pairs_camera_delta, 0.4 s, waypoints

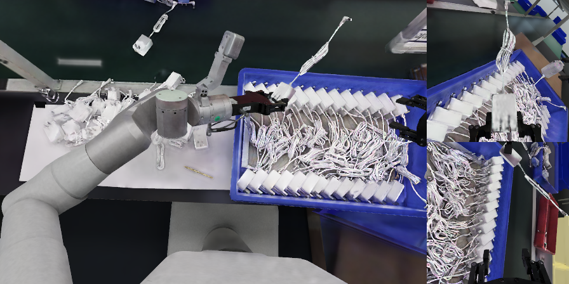R 392 -56 565, -51 -43 75, -9 -84 -54, 49. L 146 -99 637, 89 -19 43, 46 47 -75, 36. Camera 767, -1 -23 -97

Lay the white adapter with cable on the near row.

R: position x=-112 y=-25 z=+12 rotation rx=+10.1 ry=+7.6 rz=-23.9 grip=-1 | L: position x=+0 y=+0 z=+0 grip=-36
